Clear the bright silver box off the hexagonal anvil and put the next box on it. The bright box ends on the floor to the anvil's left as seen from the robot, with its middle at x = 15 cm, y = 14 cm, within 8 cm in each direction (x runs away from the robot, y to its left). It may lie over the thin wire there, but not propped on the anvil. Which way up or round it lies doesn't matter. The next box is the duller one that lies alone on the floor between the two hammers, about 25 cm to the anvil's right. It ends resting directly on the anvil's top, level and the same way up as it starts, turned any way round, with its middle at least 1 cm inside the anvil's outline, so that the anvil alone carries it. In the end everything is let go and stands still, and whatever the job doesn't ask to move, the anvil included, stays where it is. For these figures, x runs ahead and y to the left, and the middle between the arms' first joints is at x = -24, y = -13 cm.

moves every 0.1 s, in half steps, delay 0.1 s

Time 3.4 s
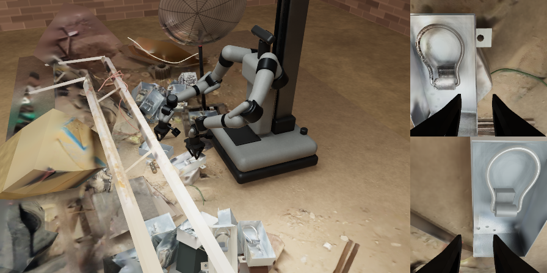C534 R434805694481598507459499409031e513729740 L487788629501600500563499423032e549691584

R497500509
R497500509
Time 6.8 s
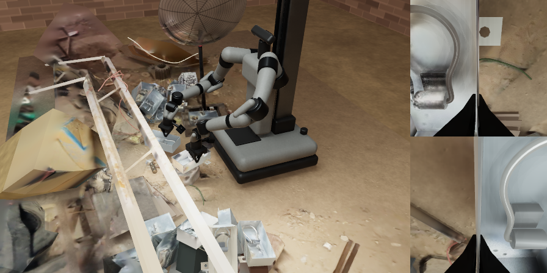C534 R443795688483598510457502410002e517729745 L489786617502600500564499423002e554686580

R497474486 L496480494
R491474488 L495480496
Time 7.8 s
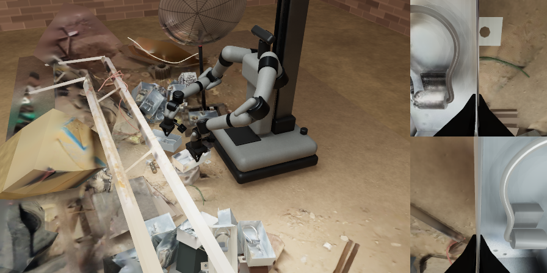C534 R444793687483598510458502409002e515725747 L489784616501600500564499423002e555684580

R493490495 L497492501
R497494497
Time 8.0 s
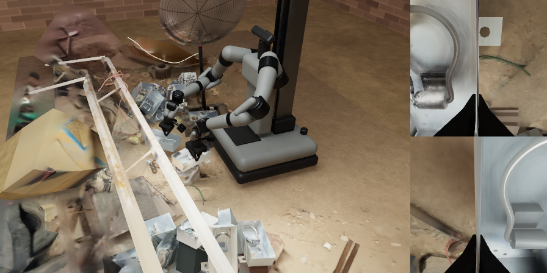C534 R443792686482598509458501409002e514725747 L489783616501600500564499423002e555684580

hold
hold
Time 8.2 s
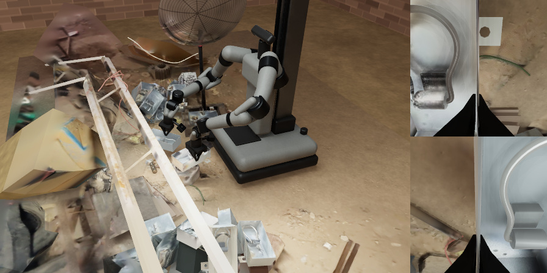C534 R443792686482598509458500409002e514725747 L489783616501600500564499423002e555684580

hold
R512500485 L509506482
R524500470 L517512464
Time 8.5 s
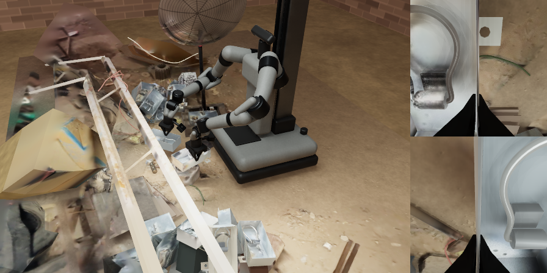C534 R443791685481598508457499410002e514725747 L490783615502600500563499423002e556684580

R542504455 L527520442
R554510445e500506487 L533528431498502499498
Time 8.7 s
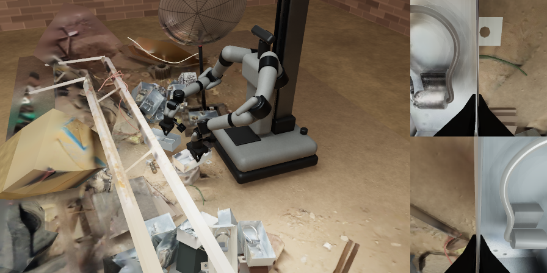C534 R445790682481598508456499410002e515725746 L491783611500600501563500422002e558683579

R555510441e497504486 L538534429
R531502462 L532528448
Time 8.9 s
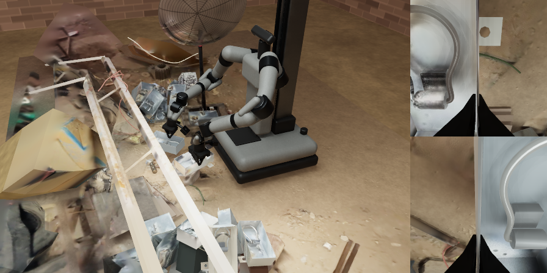C534 R453792675483598508458500409002e515726745 L494786604501600500562500421002e560682578

R521496465 L530526453
R533498457502500501499 L531528443
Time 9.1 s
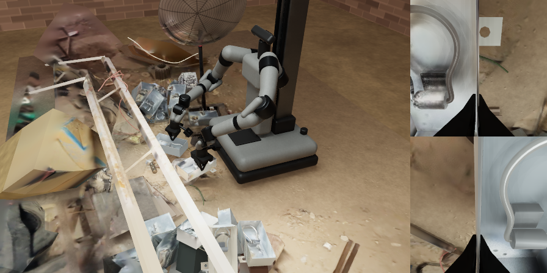C534 R453791674481598509456499410002e515727743 L497787599501600499563499422002e562682577

R552502438e493504478 L538532437
R544506450e488494485 L530526445498500499498
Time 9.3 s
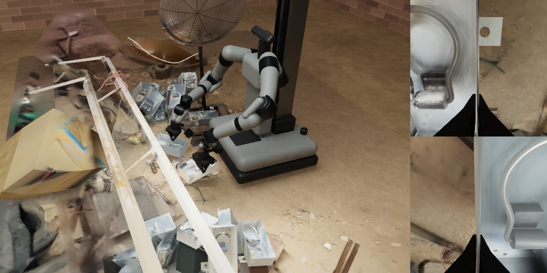C534 R459791667483598508456500410002e514727742 L500790595501600501561500421002e563682576

R529500460 L529530444
R523498459 L527540448
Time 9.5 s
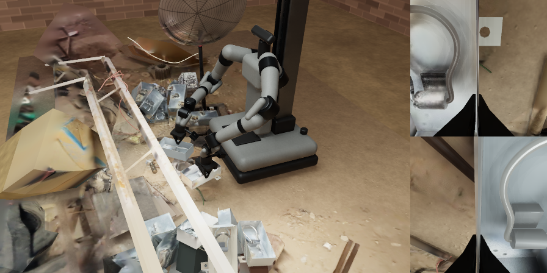C534 R461791664483598508457500410002e514727740 L502791589501600499562499421002e564683576

R544502444 L534548448
R544506454e490496481 L528538459
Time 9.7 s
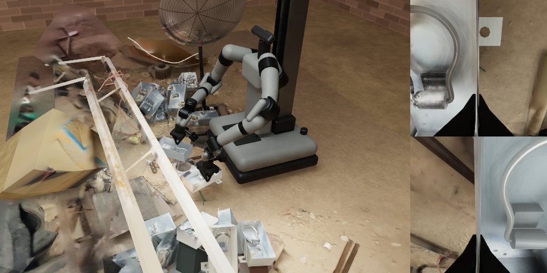C534 R464791659482598508456500410002e514728738 L504795584500600500561500421002e565684576

R538508460e485490482 L520546473501502498498
R529510461 L515560471
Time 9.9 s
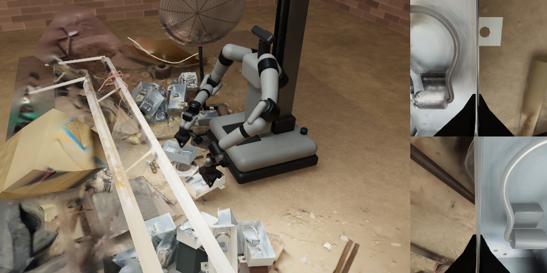C534 R469792655484598508457500410002e513728735 L506798581501600500561499421002e565686576

R525508460 L518562479
R535522457498498499499 L520566490
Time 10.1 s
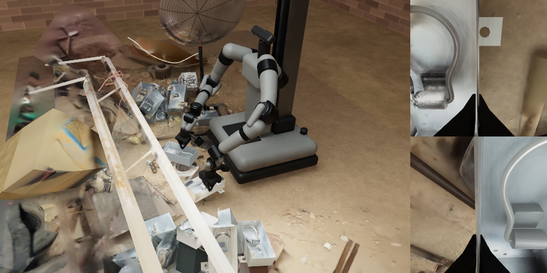C534 R470792652482598508457500410002e512729733 L507804577500600499561499421002e564690576

R538538460e496506469 L515574499
R530546475e494500475 L505566504
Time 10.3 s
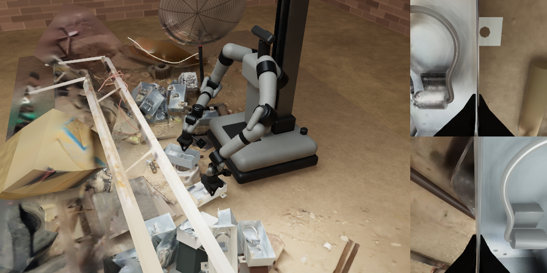C534 R473796648482598507456499410002e512729730 L508811576501600499561499421002e562694577

R516538486 L507556505
R500522489 L507542505
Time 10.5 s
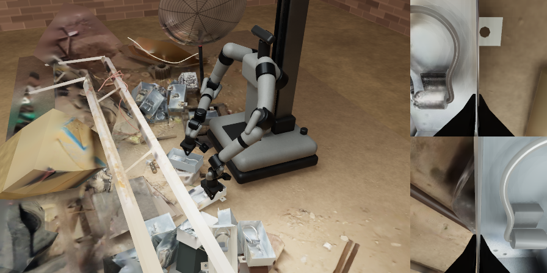C534 R475800647483598508457500410002e512730728 L508816577501600500561499421002e561698579

R503518492 L508530503
R506512496500498500530e496496494 L506518502500502500530
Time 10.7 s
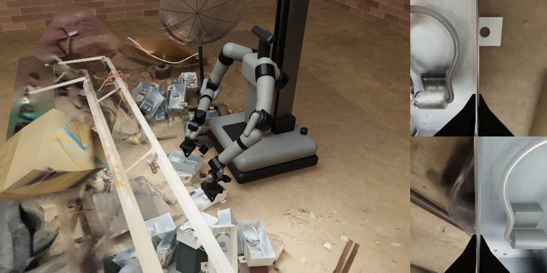C534 R475802647483598508457500410002e512730728 L508818577501600500561499421002e560700579

R504506495500498500530e493494495 L506512502500502500530
R507504498503498499521 L510512502500502500521
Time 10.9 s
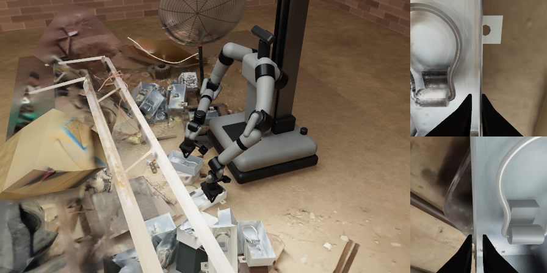C534 R473800645481598506457497410028e511729727 L507818577500600500561500420028e560700580

R518514504 L513512498
R521518507504498495500 L515512499
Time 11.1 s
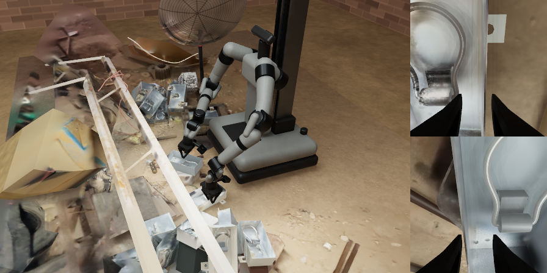C534 R472799645480598506457497410031e511729727 L507818578500600501560501420030e560700580

R521518507 L515514499
R515516505 L509510499
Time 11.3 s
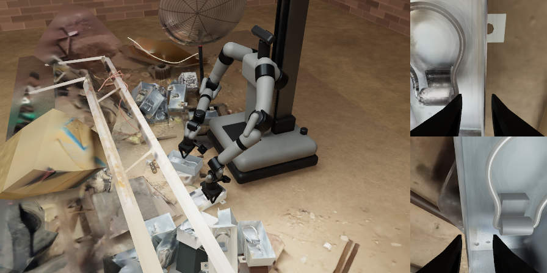C534 R474800645481598506457498410031e511729727 L507818577500600500560500420030e560700580

R509488503 L507486498
R504462501 L507466498
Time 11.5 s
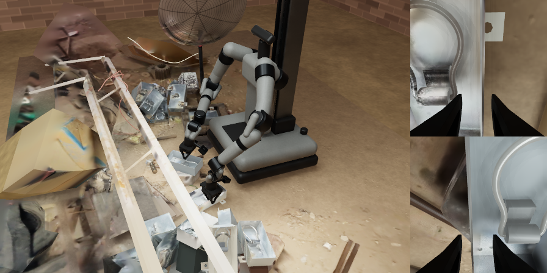C534 R475801646483598508457500410031e511729727 L508818577500600500560500420030e560700579

R506422496 L510424502
R504398501 L505392498
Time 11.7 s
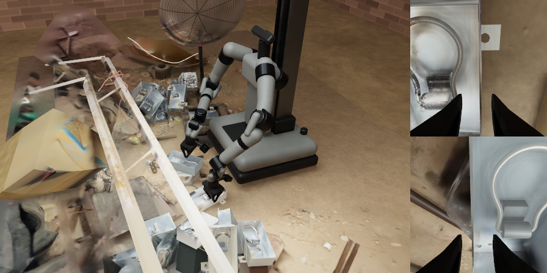C534 R476794645483598507457499409031e510727728 L510813579501600502560501420030e563695577

R507414498e464442512 L502404494
R507442498e464442506 L507434492
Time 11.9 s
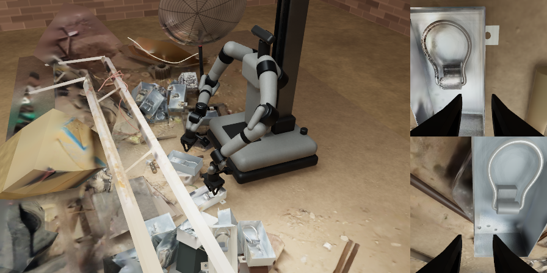C534 R478783643484598506458498409031e507722729 L509801579499600501560501420030e566688575

R498474506 L509470499
R492488504 L508492503
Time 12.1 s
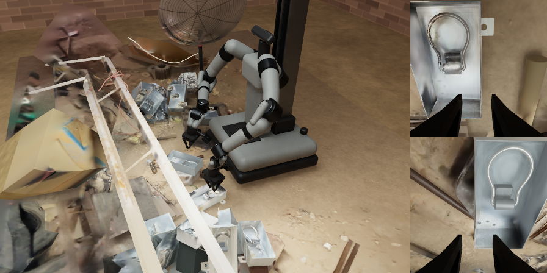C534 R478780644483598507458499409031e505719730 L510798579499600500560501420030e568684575

R499498504 L504498499
R499500504 L504500501
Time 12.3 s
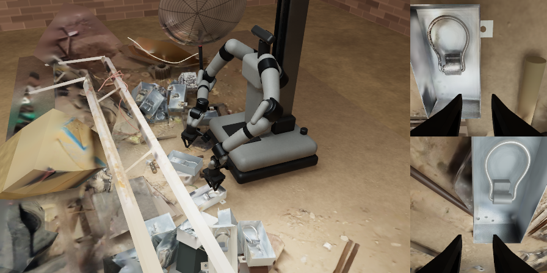C534 R478780644482598507458499409031e504718730 L510798579499600500560501420030e568684575

R499500504 L504500501
R499500504 L504500501
R499500504 L504500501
hold
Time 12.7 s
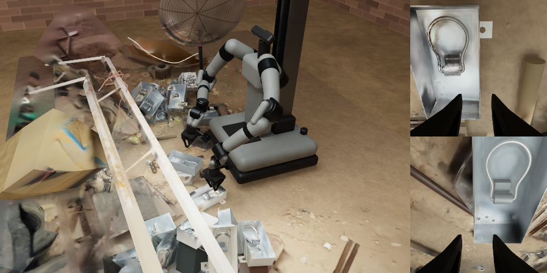C534 R478780644482598507458499409031e504718730 L510798579500600500560500420030e568684575

hold
hold
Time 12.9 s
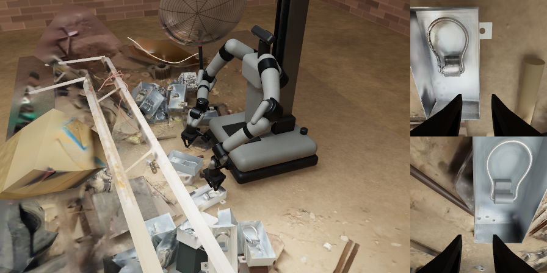C534 R478780644482598507458499409031e504718730 L511798579500600500560500420030e568684575

hold
hold
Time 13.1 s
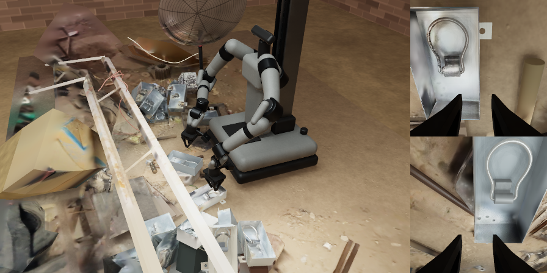C534 R478780644482598507458499409031e504718730 L511798579500600500560500420030e568684575

hold
hold
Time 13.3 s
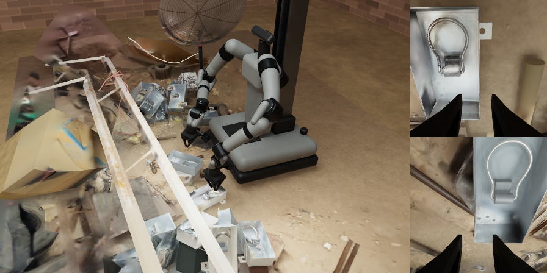C534 R478780644482598507458499409031e504718730 L511798579500600500560500420030e568684575

hold
hold
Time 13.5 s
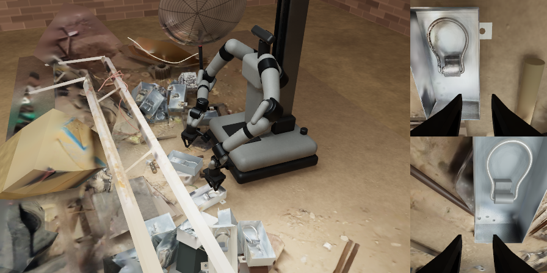C534 R478780644482598507458499409031e504718730 L511798579500600500560500420030e568684575

hold
hold
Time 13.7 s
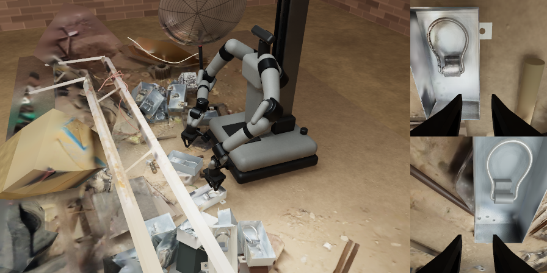C534 R478780644482598507458499409031e504718730 L511798579500600500560500420030e568684575

hold
hold
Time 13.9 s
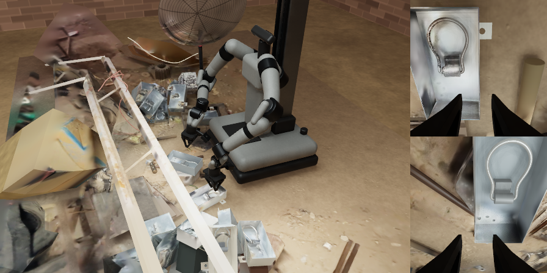C534 R478780644482598507458499409031e504718730 L511798579500600500560500420030e568684575

done
